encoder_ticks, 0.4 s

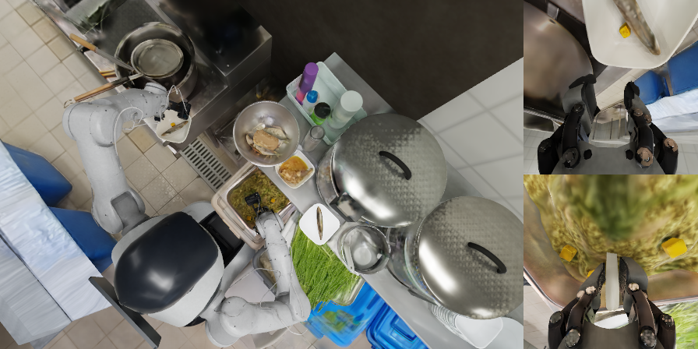R joints -46 -50 18 -104 -46 -8 68, 315 -88 -91, 8 24 -97, 95 -33 0, 17. L joints -61 -58 111 -102 7 -26 -18, 316 534 104, -3 24 -97, -84 -53 -10, 35. Camera 297 -85 1348, 10 9 -99, 70 -72 1
1524,1477,2247,866,1522,1952,2823,17,1355,1388,3314,884,2125,1747,1848,35

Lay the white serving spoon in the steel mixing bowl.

1528,1488,2255,842,1533,1956,2841,3,1355,1388,3314,884,2125,1747,1848,35
